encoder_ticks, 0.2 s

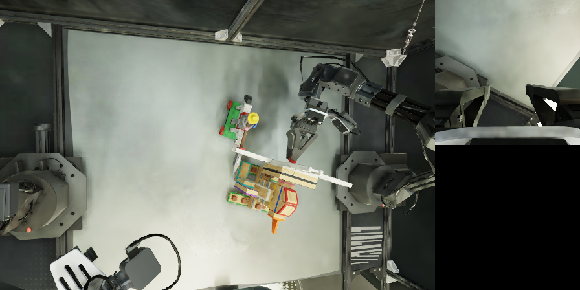R joints -49 30 18 66 110 147, 99 -132 156, -95 31 1, -10 -27 -96, 32. L joints -32 -30 35 -1 85 -60, -110 303 198, -5 -2 -100, -85 -52 5, 50. Camera 144 198 711, -3 -24 -97, 1 -97 24
1488,2389,2252,2798,3301,3715,32,1682,1704,2445,2041,3012,1360,50

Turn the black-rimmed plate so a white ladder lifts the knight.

1498,2379,2254,2800,3298,3704,31,1682,1704,2445,2041,3012,1360,50
